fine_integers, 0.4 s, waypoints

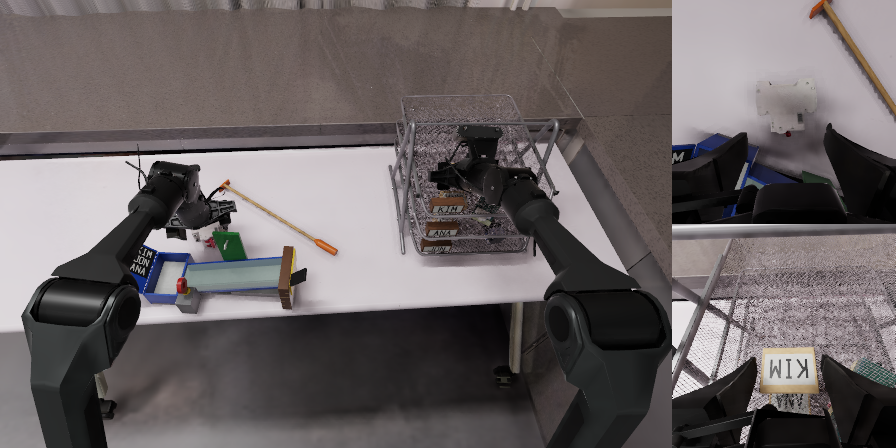R 557 -288 170, 75 2 -66, 1 -100 -1, 67. L 496 251 77, 23 6 -97, 25 -97 0, 80. Camera 7 -2 773, 57 -4 -82, -4 -100 1
55655,-28832,16992,-28426,-100,-12965,6688,49606,25092,7728,-30660,-3837,-3755,7993

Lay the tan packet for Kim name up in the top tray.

55563,-29413,17625,-28481,83,-13289,6826,49527,25158,7674,-30645,-3838,-3739,8072
